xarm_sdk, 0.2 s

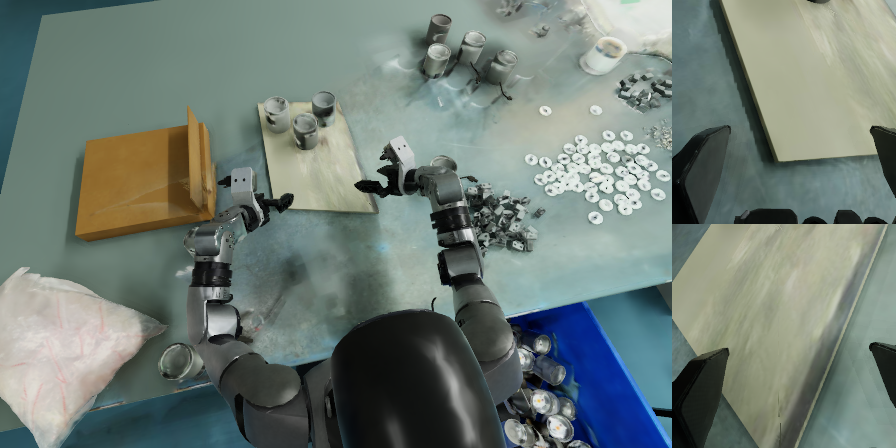R 420 -104 51, 54 61 -58, 50 -79 -35, 81. L 416 121 46, 64 -48 -61, -35 -88 32, 81. Camera 30 54 712, 40 -8 -91, -20 -98 0
right.set_servo_cartesian([420.5, -103.9, 50.8, -148.6, -47.2, 8.5])
right.set_gripper_position(850)
left.set_servo_cartesian([416.4, 120.6, 46.5, 151.8, -46.5, -0.4])
left.set_gripper_position(850)

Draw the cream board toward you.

right.set_servo_cartesian([425.7, -100.1, 60.5, -149.0, -49.1, 9.3])
left.set_servo_cartesian([421.2, 117.4, 57.3, 152.2, -48.6, -1.1])
